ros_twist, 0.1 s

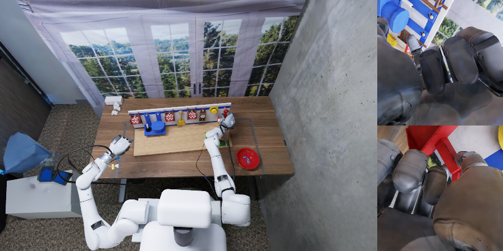R 747 -279 178, 80 10 -59, -9 99 4, 14, tips -52 -147 240, -50 -167 240, -21 -128 155, -1 -126 152, 16 -134 143. L 447 358 258, 63 11 -77, 74 -37 56, 30, tips -72 153 216, -71 191 216, -33 154 119, -11 157 116, 4 170 108. Camera -157 -15 1381, 55 0 -83, 1 -100 0

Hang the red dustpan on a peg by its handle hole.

right_twist: {linear: {x: 0.022, y: 0.003, z: 0.007}, angular: {x: 0.00, y: 0.00, z: 0.00}}
right_gripper: {position: 0.000}
right_thumb: {thumb_x: 0.000, thumb_y: 0.000, thumb_z: 0.000}
right_index: {index_x: 0.000, index_y: 0.000, index_z: 0.000}
right_middle: {middle_x: 0.000, middle_y: 0.000, middle_z: 0.000}
right_ring: {ring_x: 0.000, ring_y: 0.000, ring_z: 0.000}
right_little: {little_x: 0.000, little_y: 0.000, little_z: 0.000}
left_twist: {linear: {x: 0.000, y: 0.000, z: 0.000}, angular: {x: 0.00, y: 0.00, z: 0.00}}
left_gripper: {position: 0.032}
left_thumb: {thumb_x: 0.000, thumb_y: 0.000, thumb_z: 0.000}
left_index: {index_x: 0.000, index_y: 0.000, index_z: 0.000}
left_middle: {middle_x: 0.000, middle_y: 0.000, middle_z: 0.000}
left_ring: {ring_x: 0.000, ring_y: 0.000, ring_z: 0.000}
left_little: {little_x: 0.000, little_y: 0.000, little_z: 0.000}
